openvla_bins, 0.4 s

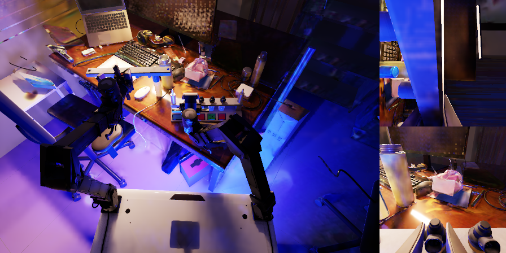R 4 -133 964, 1 -79 61, 100 1 0, 28. L -249 -228 824, 15 -82 56, -2 -56 -83, 17. Camera 839, -1 -56 -83

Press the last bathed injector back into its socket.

128 128 128 128 128 129 64 128 128 128 128 128 128 0
